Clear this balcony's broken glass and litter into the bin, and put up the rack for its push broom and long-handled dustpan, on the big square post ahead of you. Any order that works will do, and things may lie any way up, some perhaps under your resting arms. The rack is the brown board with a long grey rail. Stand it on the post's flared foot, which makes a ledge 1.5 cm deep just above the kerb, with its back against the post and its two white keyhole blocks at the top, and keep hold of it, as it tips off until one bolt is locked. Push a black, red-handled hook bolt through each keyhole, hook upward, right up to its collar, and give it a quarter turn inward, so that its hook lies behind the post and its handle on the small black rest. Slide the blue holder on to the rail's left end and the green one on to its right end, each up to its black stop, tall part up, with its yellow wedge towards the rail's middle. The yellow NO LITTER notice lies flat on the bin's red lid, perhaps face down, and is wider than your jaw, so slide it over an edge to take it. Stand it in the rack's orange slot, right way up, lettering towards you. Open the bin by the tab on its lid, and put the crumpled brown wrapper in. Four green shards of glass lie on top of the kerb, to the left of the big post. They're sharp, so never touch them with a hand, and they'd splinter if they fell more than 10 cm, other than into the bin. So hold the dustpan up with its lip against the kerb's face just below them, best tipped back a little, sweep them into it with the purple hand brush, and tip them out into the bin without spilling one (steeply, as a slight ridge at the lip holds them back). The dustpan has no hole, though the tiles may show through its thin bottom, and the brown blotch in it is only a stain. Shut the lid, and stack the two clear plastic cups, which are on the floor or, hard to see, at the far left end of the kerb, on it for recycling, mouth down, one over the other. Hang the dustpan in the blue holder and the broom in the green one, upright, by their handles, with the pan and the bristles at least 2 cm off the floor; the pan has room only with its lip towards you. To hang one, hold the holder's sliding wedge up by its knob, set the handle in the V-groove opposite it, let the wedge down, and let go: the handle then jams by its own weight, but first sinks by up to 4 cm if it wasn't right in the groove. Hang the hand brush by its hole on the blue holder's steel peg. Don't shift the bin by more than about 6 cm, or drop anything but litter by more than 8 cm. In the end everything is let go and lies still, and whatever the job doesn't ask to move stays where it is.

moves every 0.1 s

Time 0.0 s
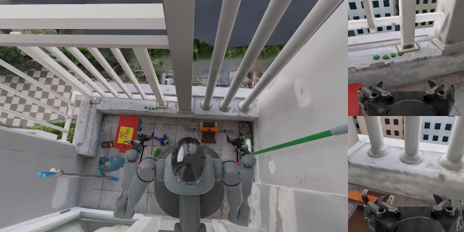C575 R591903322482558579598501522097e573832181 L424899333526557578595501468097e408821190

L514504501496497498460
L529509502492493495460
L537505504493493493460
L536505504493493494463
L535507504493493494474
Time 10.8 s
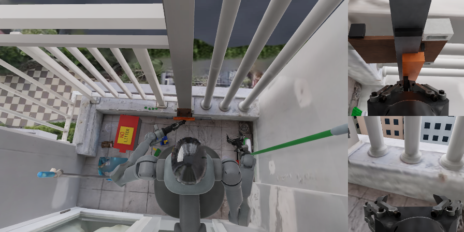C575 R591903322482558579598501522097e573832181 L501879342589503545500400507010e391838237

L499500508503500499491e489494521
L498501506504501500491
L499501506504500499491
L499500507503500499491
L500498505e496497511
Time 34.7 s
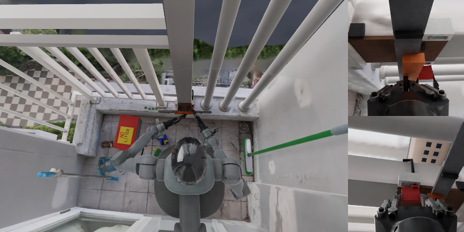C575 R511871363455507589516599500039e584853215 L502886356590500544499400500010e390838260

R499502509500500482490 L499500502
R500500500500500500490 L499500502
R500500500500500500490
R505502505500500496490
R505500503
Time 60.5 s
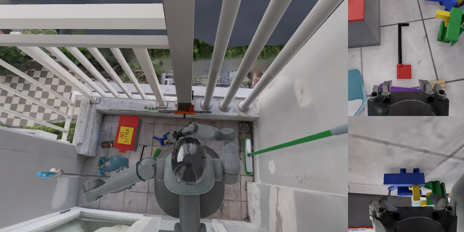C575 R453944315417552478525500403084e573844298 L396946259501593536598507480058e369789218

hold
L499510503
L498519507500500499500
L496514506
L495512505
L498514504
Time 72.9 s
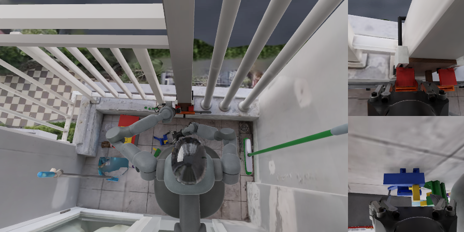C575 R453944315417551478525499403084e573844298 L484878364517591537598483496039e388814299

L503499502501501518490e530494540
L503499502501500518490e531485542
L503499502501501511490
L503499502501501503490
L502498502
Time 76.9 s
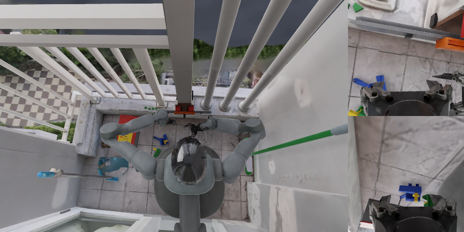C575 R495926327428569492522512403084e609811306 L467904338511599502599489512091e381798300

L490519490495499501500e501513494
L490525485493499501500
L485531482491499502500
L492519488495499501500
Re497495505 L490519489496498501500
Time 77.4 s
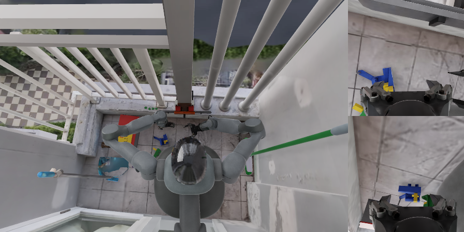C575 R495926327428568492522512403084e609811306 L462914332509599492599492515091e381803299

Re497494506 L488525485494498500500
L483531480493498501500
R500501498 L489519488496498501500
L490519489496498501500
L488525487495497501500
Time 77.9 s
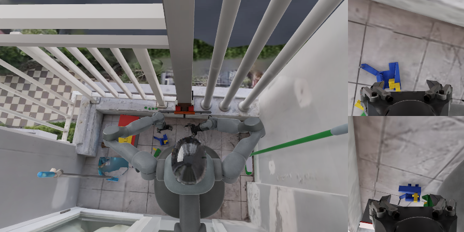C575 R495926327428569492522512403084e608810308 L456926326509598485598494519091e382806297

L483529483494497502500e503514494
L489519489496498501500e502511494
L492515493497498501500
L494515494497498501500
L492515492497498501500
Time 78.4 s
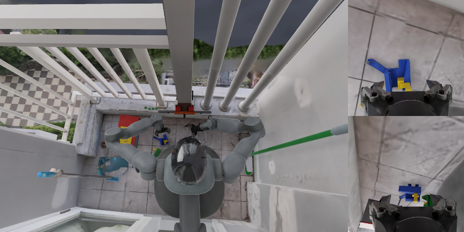C575 R495926327428569492522512403084e608810308 L450935322508597479597498523091e383810295

Re498495504 L493513493497498500500
Re498495505 L495510494
L496508495498499500500
L497507495
L497507496499499501500
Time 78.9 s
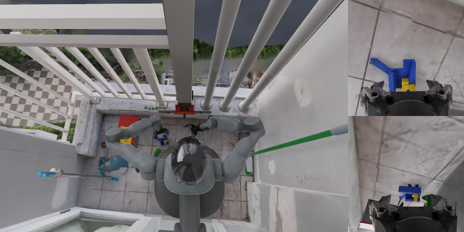C575 R495926327428569492522512403084e607809309 L448939320508597477597498526091e383811295

L498507495
L498507495498499500500
L498505496
L499503497
L501501497
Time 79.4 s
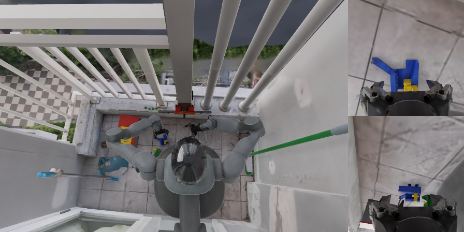C575 R495926327428569492522512403084e607809309 L447941320508597475596499527091e384812295

L501501497
L501501497
L501501497
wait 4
L501510497
L501519494500500501500
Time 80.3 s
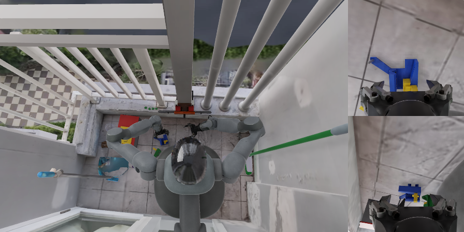C575 R495926327428569492522512403084e607809309 L447944318508597475596499527091e384813295

L499515494
L498512497
L499513499
L499511497
L499509498
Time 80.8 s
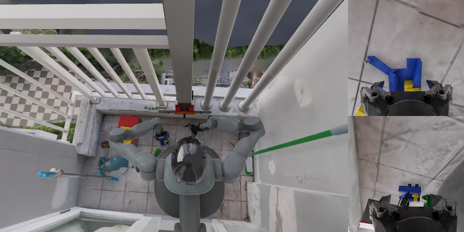C575 R495926327428569492522512403084e607809309 L447950316507596475596500527091e387816295

L499509500
L500509499
L499505500
L499505500
L499506500
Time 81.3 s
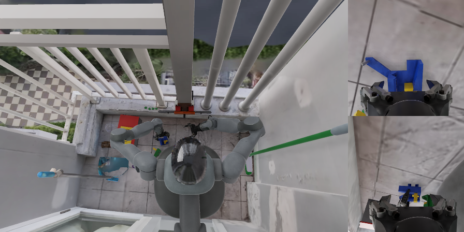C575 R495926327428569492522512403084e607809309 L448953315507597475596500527091e388818296

L499507499
L499507499
L499504500500500501460e503499505
L499501500500500501460e502497505
L499499504501500501460
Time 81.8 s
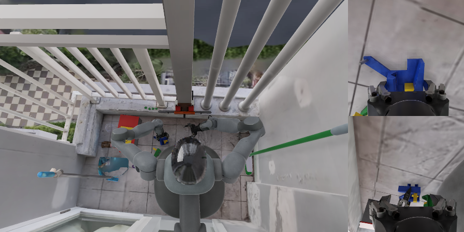C575 R495926327428569492522512403084e607809309 L448955314507596474596500527072e389819297

L499500502501500501460
L499500502501500500460
L499500502501500500460
L499500502
L499500502
L499500502
L499500502
L499500502
L499500502
L499500502
L499500502
L499500502
L499500502
L499500502
L499500502
hold
L499487502
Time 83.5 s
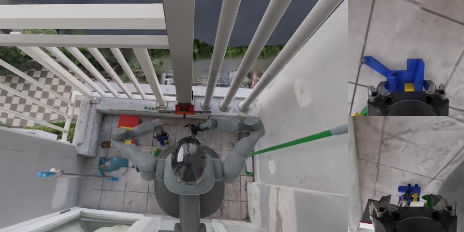C575 R495926327428569492522512403084e607809309 L448955314506597475596500527072e388818296

L499474502
L501467501
L504467500501501499490
L502473498508505499490
L500478498514508499490
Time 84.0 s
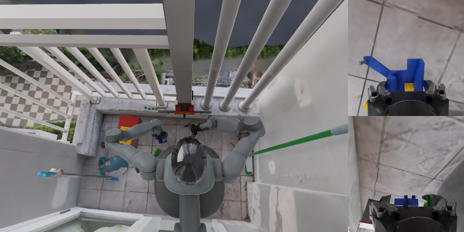C575 R495926327428569492522512403084e607809309 L446942316505599484597499523072e381810293

L500482494515508499490
L500484495515507499490
L498484500516506500490
L497485503516505501490e487492478
L498484506516503501490e490495479
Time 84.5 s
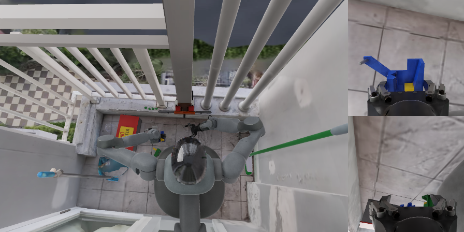C575 R495926327428569492522512403084e607809309 L443934319503599515599495511072e373804283

L497483509517501502490
L496481512517500503490
L497482509516500503490
L496481512516499503490
L495481512516499503490
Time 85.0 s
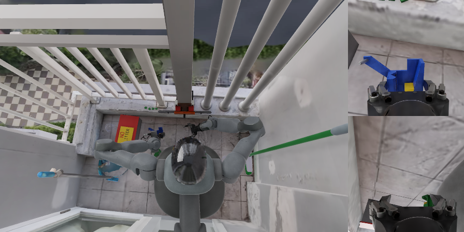C575 R495926327428569492522512403084e607809309 L440924328498588547599497510072e371803277

L494480515517499503490
L492480514517499503490
L492478516517499503490
L492478517516499504490
L491476520516500504490
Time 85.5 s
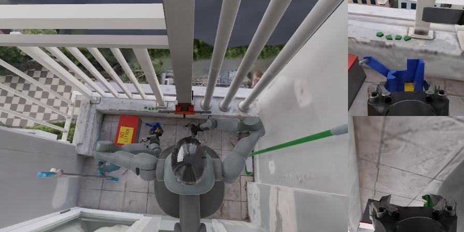C575 R495926327428569492522512403084e607809309 L437913338493570571599499511072e371804275

L490475523517501503490e499505489
L485472527517501503490e496500486
L479469530517501503490
L480464534517504502490
L482464533516506502490
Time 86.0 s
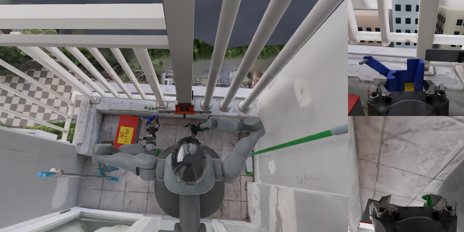C575 R495926327428569492522512403084e607809309 L432897352496545589600498505072e369802271

L492463531516508502490
L502463527516509502490e497495490
L502479515509505502490e498500492
L496495505
L497500501
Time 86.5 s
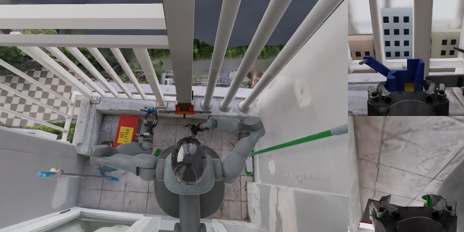C575 R495926327428569492522512403084e607809309 L431884362506526596600501494072e367799268

L497500501
L497500501
L497500501
L498499501
L498499501
L498499501
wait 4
L503501500
L506502499499499499490
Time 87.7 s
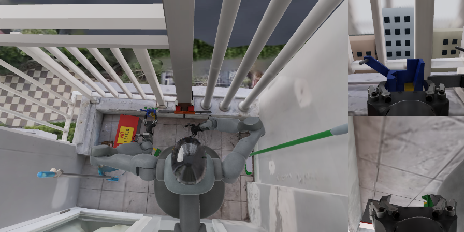C575 R495926327428569492522512403084e607809309 L431884362505526596600501495072e367799268

L509502499
L510502499
L509501499
L509501499
L508500499e501507494
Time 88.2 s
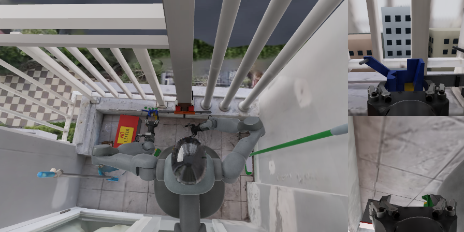C575 R495926327428569492522512403084e607809309 L434884362504527596600501496072e368802269

L509500499e501508493
L508500499
L508500500
L506501500
L504500500
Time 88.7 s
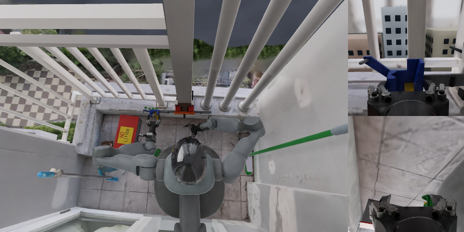C575 R495926327428569492522512403084e607809309 L437885362504527596600500495072e369804267

L502500500
L502500500
L502500499
L502500499
L502500500
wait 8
L504500500
L507500500
L511500500
L513500500
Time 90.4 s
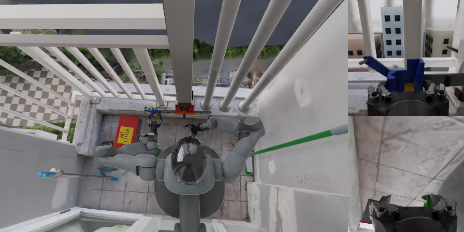C575 R495926327428569492522512403084e607809309 L440885362504527596600500495072e370807268

L515500499
L515499499
L515499499500501499490e504511495
L515500499e504511494
L514500499
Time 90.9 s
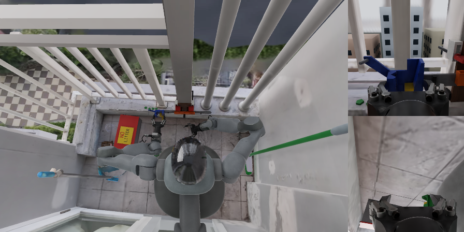C575 R495926327428569492522512403084e607809309 L448885361506527596600500494072e372812268

L513499500
L509499500
L507499500
L507499500
L507499500
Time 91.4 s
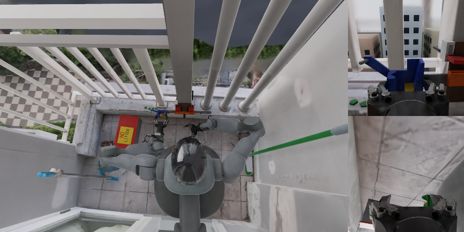C575 R495926327428569492522512403084e607809309 L452885361506527596600499494072e374816268

L506499500
L505499500
L505499500
L505499500e502504496
L505499500e501503495
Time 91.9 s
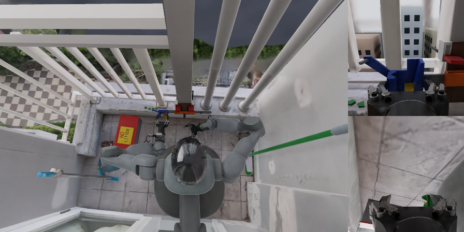C575 R495926327428569492522512403084e607809309 L454885361505527596600500495072e375818268

L504500500
L503500500
L503500500
L503499499
L503499499
L503500499
L503500499
L503499500
L503499500
L503500499
L503500499
L503499500
L503499500500502500514
L503500499500502500514
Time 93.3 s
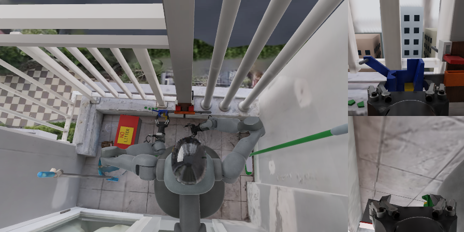C575 R495926327428569492522512403084e607809309 L455885361506527596600500494077e375818268

L503499499500501500512
hold
hold
hold
hold
L498497486
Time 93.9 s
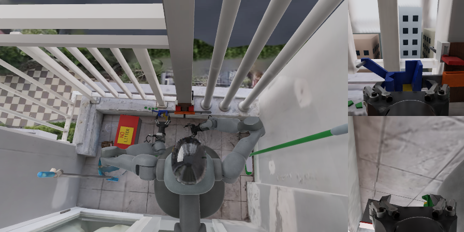C575 R495926327428569492522512403084e607809309 L455884360506526596600500494084e375817267

L498493472
L499497464498502500512
L501499466498505500512
L502509472496511501509
L505519475495516502500e486473488
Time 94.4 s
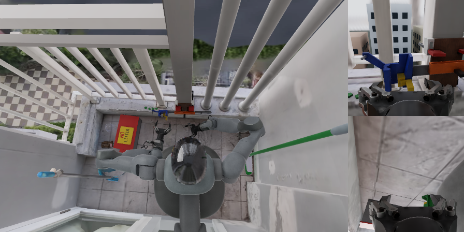C575 R495926327428569492522512403084e607809309 L457884345518530594598500481096e370810263

L499526480495518504500e488474489
L495531483496518504500
L488534488497517504500
L488537489497516504500
L487525495498510503500
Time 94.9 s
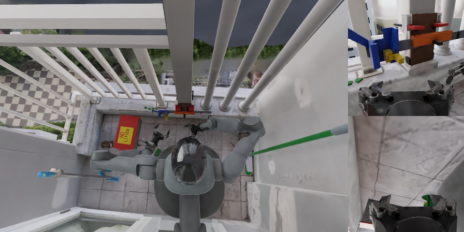C575 R495926327428569492522512403084e607809309 L457899337545537582587502451096e367801261

L488525494498511503500
L490530490498516504500
L486523495499510504500
L487519494500510504500e499500495
L492521487499516504500e500501495
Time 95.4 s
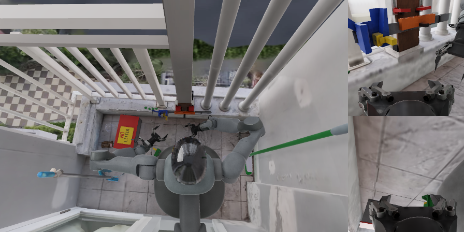C575 R495926327428569492522512403084e607809309 L455910332561541567573504431096e366801261

L487523485499517506500
L488518485500517506500
L489515483500518507500
L488515482499518507500
L488514482499517507500
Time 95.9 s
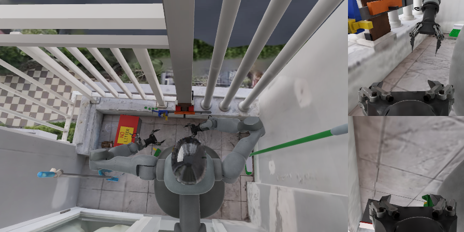C575 R495926327428569492522512403084e607809309 L453918322576549543545509411096e366799262

L488514482499517507500
L488513481499517507500
L487513481499517508500
L484513479498518508500e500500497
L482512479498518507500e500502497
